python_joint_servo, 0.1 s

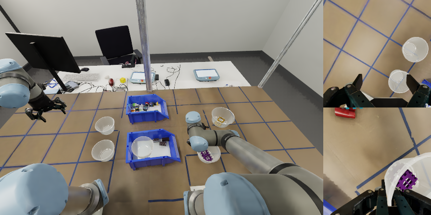R joints 86 -97 138 -124 -105 27, 313 -326 76, -15 -25 -96, -48 -83 29, 7. L joints -60 -78 -100 -89 90 -1, 425 472 348, 4 2 -100, 52 -85 0, 90. Camera -48 -67 901, 67 -4 -74, -6 -100 0
right.servo_j([1.503, -1.691, 2.406, -2.166, -1.830, 0.477])
right.gripper.move(0.007)
left.servo_j([-1.041, -1.360, -1.743, -1.556, 1.573, -0.012])
left.gripper.move(0.090)

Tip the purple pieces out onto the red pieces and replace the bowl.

right.servo_j([1.496, -1.663, 2.360, -2.112, -1.810, 0.381])
